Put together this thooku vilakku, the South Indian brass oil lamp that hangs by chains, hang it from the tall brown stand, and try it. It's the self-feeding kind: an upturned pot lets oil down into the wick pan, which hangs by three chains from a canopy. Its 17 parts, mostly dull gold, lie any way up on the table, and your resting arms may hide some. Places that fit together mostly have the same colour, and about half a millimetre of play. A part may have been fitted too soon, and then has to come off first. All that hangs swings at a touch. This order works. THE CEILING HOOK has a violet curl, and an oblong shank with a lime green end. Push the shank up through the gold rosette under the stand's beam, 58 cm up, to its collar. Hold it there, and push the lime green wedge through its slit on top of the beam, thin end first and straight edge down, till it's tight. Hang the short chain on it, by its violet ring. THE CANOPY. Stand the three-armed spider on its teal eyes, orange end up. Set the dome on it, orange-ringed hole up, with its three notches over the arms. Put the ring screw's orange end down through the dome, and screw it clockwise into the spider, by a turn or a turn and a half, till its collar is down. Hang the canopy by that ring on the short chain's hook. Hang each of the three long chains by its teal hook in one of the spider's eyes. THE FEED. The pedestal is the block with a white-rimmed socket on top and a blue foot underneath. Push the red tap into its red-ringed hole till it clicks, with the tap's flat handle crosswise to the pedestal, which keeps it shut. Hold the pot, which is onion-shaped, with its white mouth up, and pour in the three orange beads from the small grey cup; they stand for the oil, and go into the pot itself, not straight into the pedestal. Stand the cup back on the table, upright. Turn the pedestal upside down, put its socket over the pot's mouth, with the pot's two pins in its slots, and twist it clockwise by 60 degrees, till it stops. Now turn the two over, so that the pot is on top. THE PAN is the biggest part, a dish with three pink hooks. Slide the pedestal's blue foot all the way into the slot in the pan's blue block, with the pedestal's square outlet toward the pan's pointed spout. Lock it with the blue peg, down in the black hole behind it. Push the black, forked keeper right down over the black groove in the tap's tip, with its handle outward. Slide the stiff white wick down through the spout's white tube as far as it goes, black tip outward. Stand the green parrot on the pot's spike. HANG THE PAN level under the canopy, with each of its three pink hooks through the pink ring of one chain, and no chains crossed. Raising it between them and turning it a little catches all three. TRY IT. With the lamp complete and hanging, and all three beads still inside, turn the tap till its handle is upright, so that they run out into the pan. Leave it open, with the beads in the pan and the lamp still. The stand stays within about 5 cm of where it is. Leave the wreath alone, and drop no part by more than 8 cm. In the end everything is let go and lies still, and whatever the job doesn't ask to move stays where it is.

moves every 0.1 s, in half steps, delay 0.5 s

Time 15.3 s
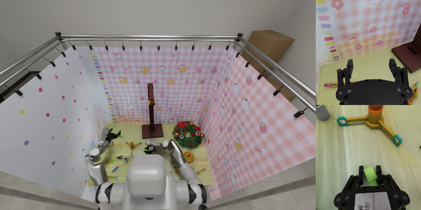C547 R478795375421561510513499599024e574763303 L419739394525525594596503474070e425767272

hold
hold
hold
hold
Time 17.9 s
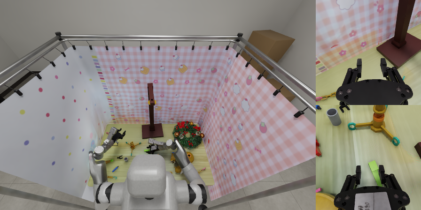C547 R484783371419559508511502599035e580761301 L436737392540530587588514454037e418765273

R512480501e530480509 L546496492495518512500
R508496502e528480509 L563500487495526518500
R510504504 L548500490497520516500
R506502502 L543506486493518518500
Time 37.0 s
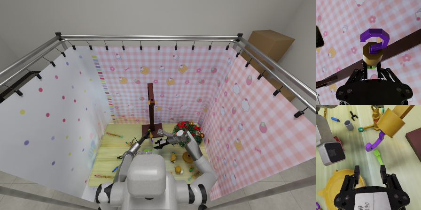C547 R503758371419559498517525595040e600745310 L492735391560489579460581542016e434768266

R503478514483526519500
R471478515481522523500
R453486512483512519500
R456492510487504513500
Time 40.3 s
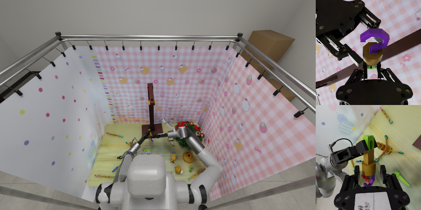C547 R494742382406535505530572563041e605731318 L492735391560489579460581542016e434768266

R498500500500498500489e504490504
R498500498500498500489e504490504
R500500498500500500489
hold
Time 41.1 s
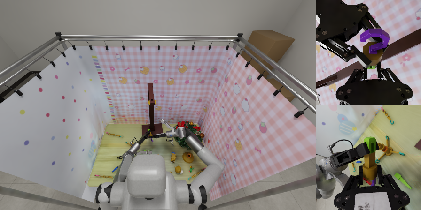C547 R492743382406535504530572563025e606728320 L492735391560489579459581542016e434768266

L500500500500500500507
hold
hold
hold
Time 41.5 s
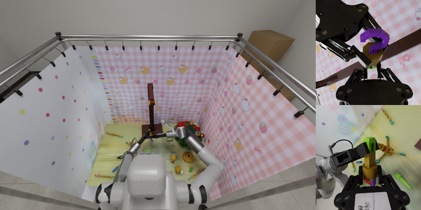C547 R492743382406535505530572563025e606728319 L492735391560489579459581542017e434768266

L489502487
L481504475
L477506473
L487504483
L489502487
L489502485
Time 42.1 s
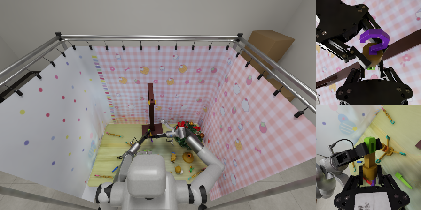C547 R492743382406535504529572563025e606728319 L492735391560488579460581542025e433768265

L487502487
L488502489
L490502490
L491502488
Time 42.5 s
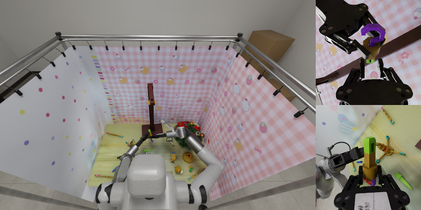C547 R492743382406535504530572563025e606728319 L489735387560489579460581542025e431767261

L491502488
L492502492
L496502498
hold
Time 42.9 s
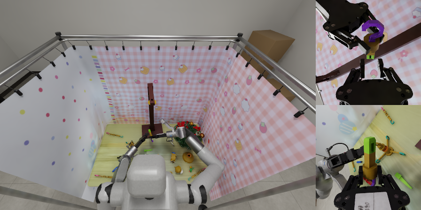C547 R492743382406535504530572563025e606728319 L487736384560489579460581542025e430766258

hold
hold
R502470506512506501490 L478520493490498490513
R503440512524512503490 L459542486479496479513
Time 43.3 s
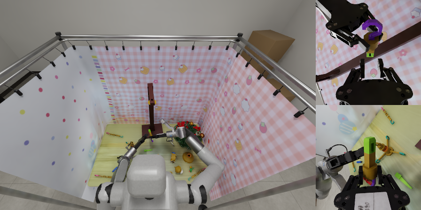C547 R492743382406535504530572563025e606728319 L486736383560489579460581542025e429765255

R502442506522508503490 L462544490481496483509
R502446504522508503490 L464542490483496483500
R504434510526512503490 L459546486479496479500
R504446506520508503490 L466542489481496485500
R502446506522508503490 L470540491479494485500
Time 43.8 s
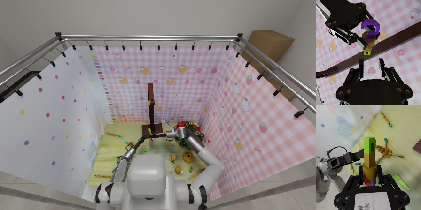C547 R493739383407534510532568566025e607727319 L483738382559489580464585539033e429764253

R503436512528512503490 L470540489475494481500
R502444506522508503490 L476534491481496487500
R502444506520508503490e498506496 L482532493481494487500
R504434510526512503490e498508498 L482536491475494483500
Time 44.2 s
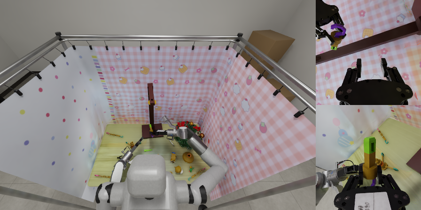C547 R493728385407530522536558573025e610725316 L476746379556492582475593526038e431762246

R498444504522508503490 L486526491479496487500e491490486
R496446502520508503490 L490522492478496489500e486492489
R500432508526510503490 L494530490473496487500
R498440502522506503490 L496522492480496489500
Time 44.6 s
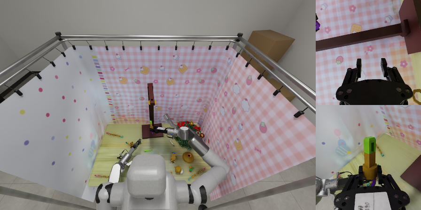C547 R494717388409524533540546579025e611724315 L470753378553498585486598511038e433761242

R498442504522508503490 L494520494480496489500
R500432508528512505490e488510509 L496526492473496487500e492498498
R496442502522508505490e488512509 L496518494478496491500e486496497
R494446502520506505490 L500520492478498491500
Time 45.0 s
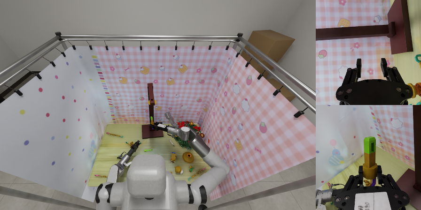C547 R495705390412517544547534582025e611724315 L468759376550508586496600493038e434759240

R498434508526510503490 L500526492473496487500
R498442502522508503490 L500518496480496489500
R496440502522508503490 L502514496480498489500
R498430506528510505490 L502522492473498487500e485504513
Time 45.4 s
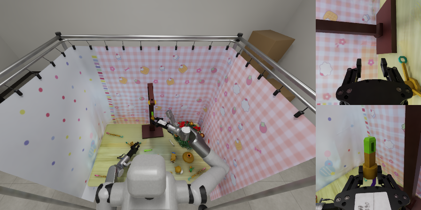C547 R496693392415507553553520582025e611724316 L467764375548518586505597476038e434759239

R496442502522506505490e479510519 L500514496480498491500e483504511
R494476496508500502490e485512511 L504518494478500491500
R494492496 L506526492469500487500
R494498498 L504526494465500484500
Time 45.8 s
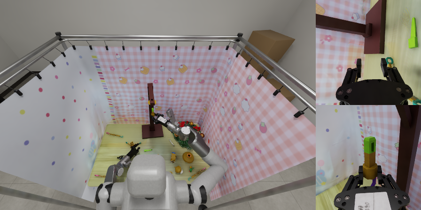C547 R497683395419497559559508580025e609724318 L467769373549529582514591460038e434759239

R494498498 L504524496465500484500
R496498498 L504522500467500485500
R496500496 L506520502467502485500
L506520504467504487500e453510558
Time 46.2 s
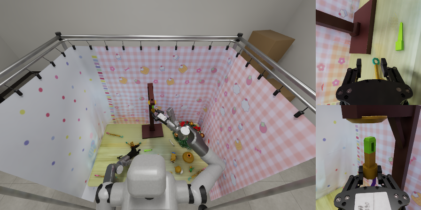C547 R497674395422488562562500578025e607725321 L468774371551540576522580444038e433760242

L506518508467504487500e437504563
L504520506464508488500
L506518510466510489500
L501508512482504493500e456492546
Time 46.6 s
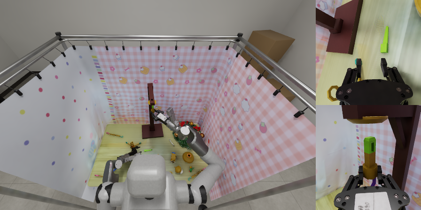C547 R497674395422488561562500579025e606725321 L469780369557553563529559425038e431764250

L504506510484504493500e448486540
L502514502476508493500
L502510508478506493500
L504508510480506493500e466486547
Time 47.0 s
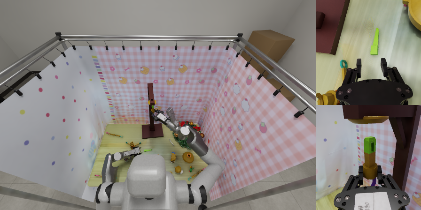C547 R497674395422488561562501579025e606725321 L471784369565561546531533411038e423765262

L506508508478506491500e458480548
L498512510478506493500
L502508506484504495500
L500504504e481488515
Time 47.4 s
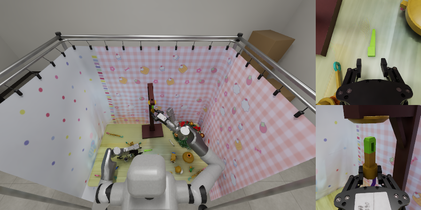C547 R497674395422488561561501579025e606725321 L472786371571562534529518406038e416764272

Le482490503
L496504500
hold
hold
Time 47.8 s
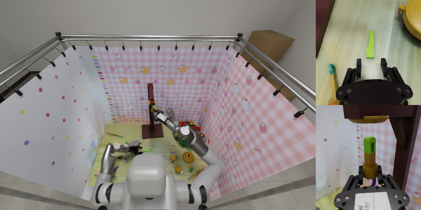C547 R497674395422488561561501579025e606725321 L473788372576562522526502404038e411761280

hold
hold
L516510503502500500494
L530520505502502500494
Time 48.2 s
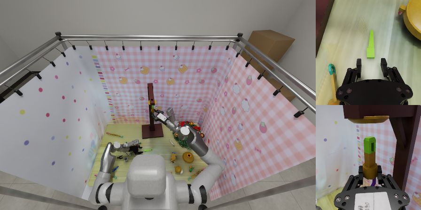C547 R497674395422488561561501579025e606725321 L473788372576562520526500403038e409760282

L534524505500502500495e491494512
L530524507e481488515
L522526505
L524524505
L516512505
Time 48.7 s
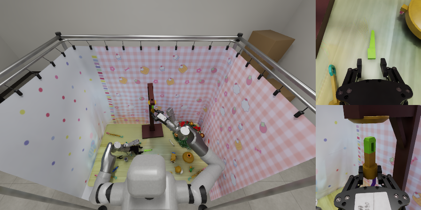C547 R497674395422488561561501579025e606725321 L474789373576562521526501403035e409760282

L506502502e488492505
L500500502502500500477e484490503
L496502500502500502477
L500502500500500502486
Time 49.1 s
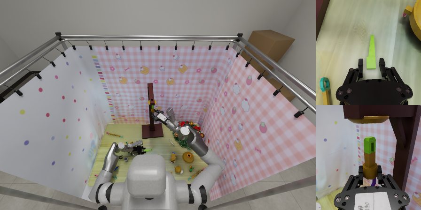C547 R497674395422488561561501579025e606725321 L480794374576562520526501403032e408759284

L500502500500500500492
L500500500500500500492
L500500500500500500492
L500466500
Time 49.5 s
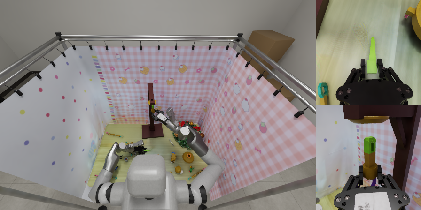C547 R497674395422488561561501579025e606725321 L482795374576562521526501403020e408759286

L500430498
L500444504
L498478504e484488507
Le486490503
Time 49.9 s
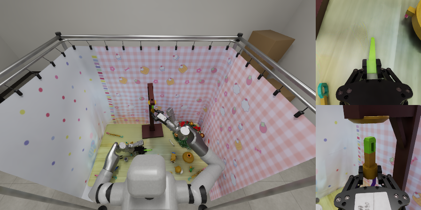C547 R497674395422488561561501579025e606725321 L482795374576562521525501403017e408759286

hold
hold
hold
L497486512506500500490e498496508
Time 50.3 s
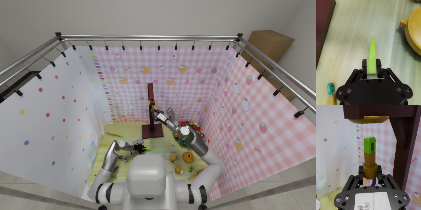C547 R497674395422488561561501579025e606725321 L482786374576562521526501403017e406757287

L490450540518502503490e491488524
L481396573536504504490e482476543
L472340599552504504490e473462561
L465290609566504507490e467446571
L464246598576506509490e463432574
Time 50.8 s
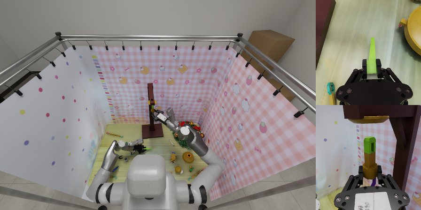C547 R497674395422488561561501579025e606725321 L482786374576562521525502403017e404756288

L465214575584506510490e461418572
L468196541588506512490e461410562
L474194501585506514490e462404552
L480206463583506514490e464402540
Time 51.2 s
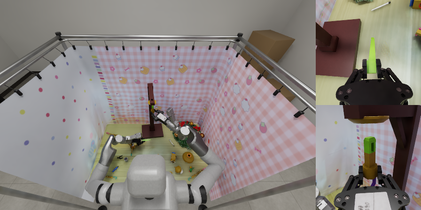C547 R497674395422488561561501579025e606725321 L478763389575556535522528407017e401750296

L485234435579504514490e469408525
L490276417569504513490e473418513
L494320414558504513490e478430505
L495368426544502510490e484446501
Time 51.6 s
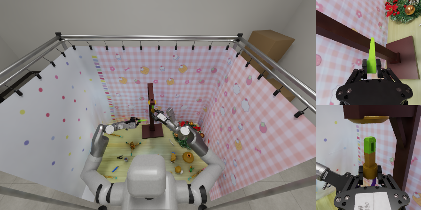C547 R497674395422488561561501579025e606725321 L472706402574534558514576437017e393735310

L498422450528500505490e490468498
L499470478512500503490e496488498
L500494496
hold
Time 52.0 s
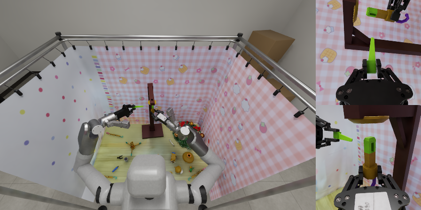C547 R497674395422488561561501579025e606725321 L469657389574508567504599483017e388718315

hold
hold
hold
L515502513
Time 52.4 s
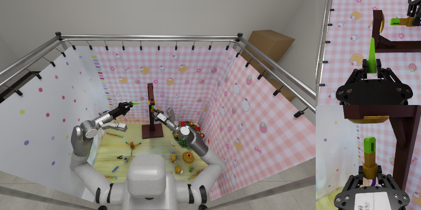C547 R497674395422488561561501579025e606725321 L469643381574499567501600500017e386712315

L527502523
L531502523
L517498513
L514498511
L513498513e502490504
L515500513e500490504
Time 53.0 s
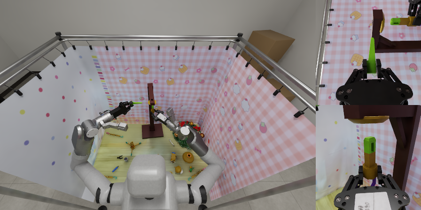C547 R497674395422488561561501579025e606725321 L470643383574500567500600500017e387711316

L510500510
L508498510
L510498510
L510498510
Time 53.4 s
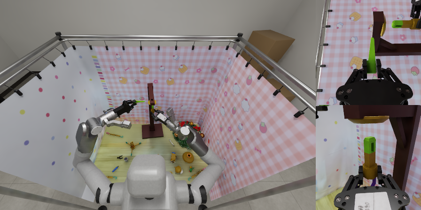C547 R497674395422488561561501579025e606725321 L474643386574500567500600500017e389710320

L510498508
L506498504
hold
hold
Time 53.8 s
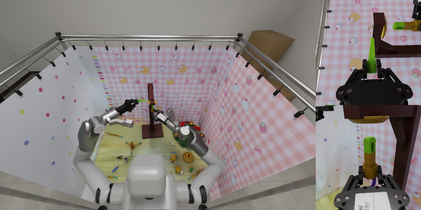C547 R497674395422488561561501579025e606725321 L477643388574500567500600500017e389709321

hold
hold
hold
R498484502
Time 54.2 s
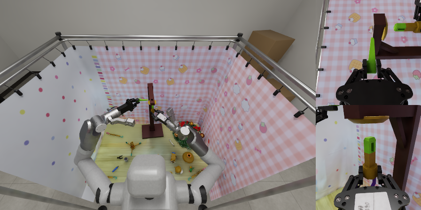C547 R497674395422488561561501579025e606725321 L478643389575500567500600500017e390709322

R498470502500500498490
R500472500
R502486500
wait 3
R500494502
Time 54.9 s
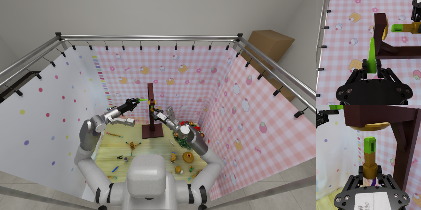C547 R496671395421489561561500579025e605724323 L478643389574500567501600500017e391709322

R500488500
R500486500
R500486500
R500486500
R500486500
R502486502
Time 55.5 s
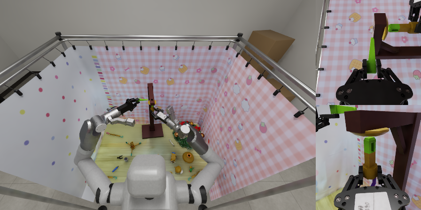C547 R496670395422489561561500579025e605723323 L478643389574500567501600500017e391709322

R500484500
R502482498
R504478494504500504490
R504482498
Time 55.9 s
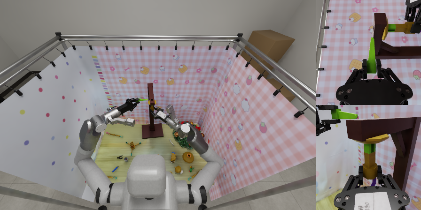C547 R496668395422489561561500579025e604722324 L478643389574500567501600500017e391709322

R504482498
R502480500500500500490
R500480500
R502482500
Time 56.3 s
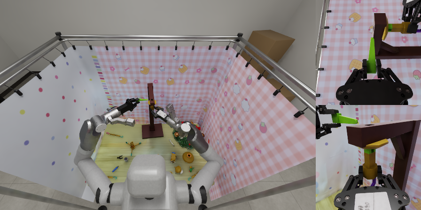C547 R496666395421489561561500579026e604721325 L478643389574499567501600500017e391709322

R498484502500500498490
R498484502
R502484498502500502490
R502488498
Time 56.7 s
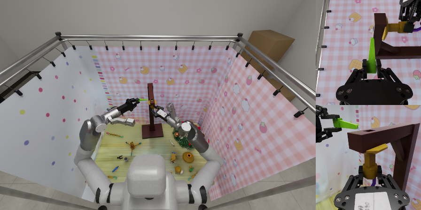C547 R496663395421489561561500579026e604720326 L478643389574499567501600500017e391709322

R502486498
R500482500
R500480500
R500482500
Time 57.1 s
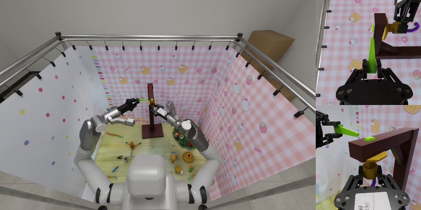C547 R496660395421489561561500579026e603719328 L478643389574499567501600500017e391709322

R500486500
R500492500e490502508
R500496500e492506506
hold
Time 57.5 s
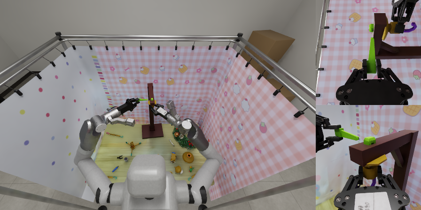C547 R496658395421489561561500579026e602718329 L478643389574499567501600500017e391709322

hold
hold
L506500500
L510498502
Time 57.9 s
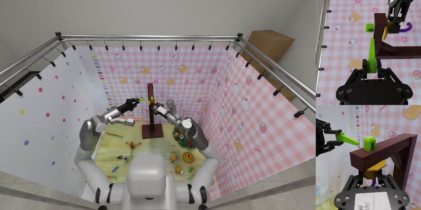C547 R496656395421489561561500579026e601717330 L478643389574499567501600500017e391709322

L514498503498500498490
L512498503
L514500503
L514498503
L508500500
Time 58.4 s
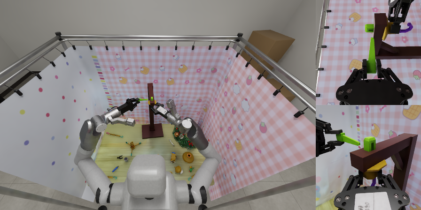C547 R496656395421489561561500579026e601718330 L479643389574499567501600500017e391709322

hold
hold
hold
L506500500
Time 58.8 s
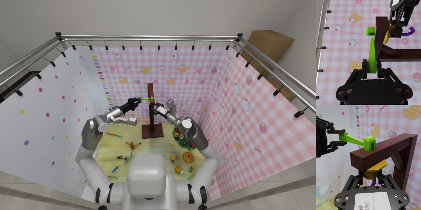C547 R496656395421489561561500579026e601718330 L481642390574499567502600499017e392708324

L512500501
L514500501
L514500501
L516500499
L500500500
